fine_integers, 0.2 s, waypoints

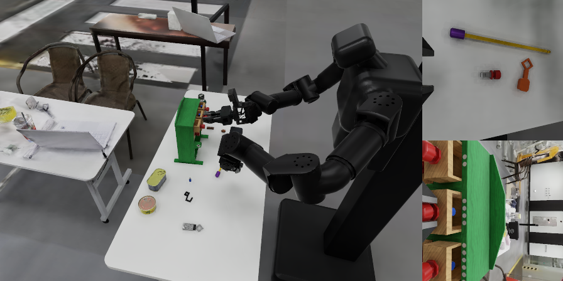R 597 -38 218, 96 11 -25, 11 -99 0, 20. L 430 170 132, -1 -42 -91, -100 2 0, 33. Camera 330 950 1042, 17 -70 -69, -97 -24 0
59710,-3828,21793,-24321,-1419,-18757,2004,42992,17006,13217,19559,-19949,4303,3312

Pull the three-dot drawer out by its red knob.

59701,-3814,21789,-24320,-1439,-18745,1448,42992,17006,13212,19542,-19958,4303,3380
